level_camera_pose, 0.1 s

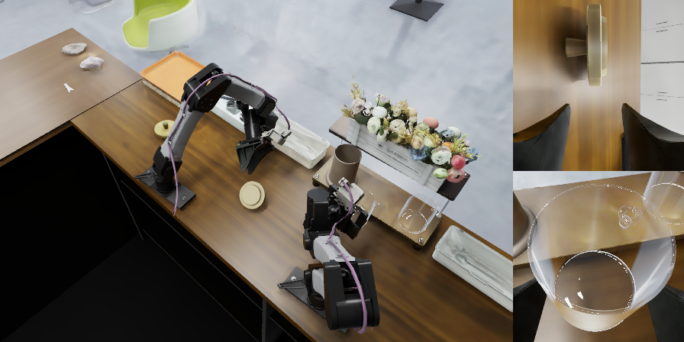R 284 993 650, 78 22 58, 59 -1 -80, 85. L -33 1020 835, 13 43 -90, -42 -80 -44, 48. Camera 1092, 0 78 63, 100 1 0
R571748412578522558559499420085 L492755459513543410458420456048

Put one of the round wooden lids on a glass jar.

R573746416579521558559501420045 L493755457513543411458421456046
